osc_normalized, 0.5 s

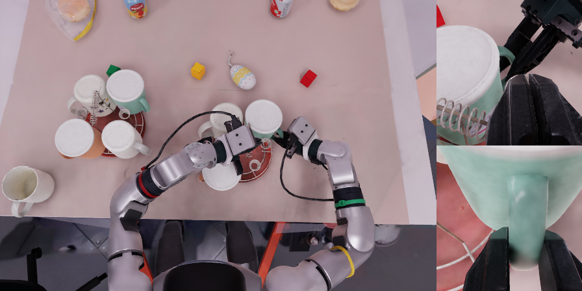R 364 -194 79, 46 65 -60, 78 -62 -8, 15. L 325 -122 171, 30 -86 -40, -95 -32 -2, 2. Camera 137 -5 853, 26 -3 -97, -2 -100 2

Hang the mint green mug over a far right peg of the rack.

[0.010, 0.000, -0.082, -0.028, -0.050, 0.005, 1.00, -0.001, 0.000, 0.004, -0.004, -0.005, 0.009, 0.94]
